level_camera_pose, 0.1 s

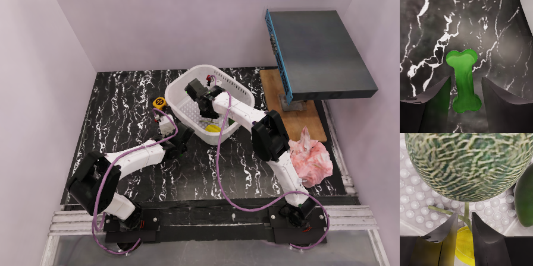R 33 885 607, 15 81 56, 98 -4 -21, 16. L -122 896 452, -16 75 64, 94 -9 33, 38. Camera 957, -2 87 50, 100 2 0
R508721402515581556598496479016 L469724363484575564594491533038

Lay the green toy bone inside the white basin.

R509730404517582554598494479017 L469724363484575564594491533000
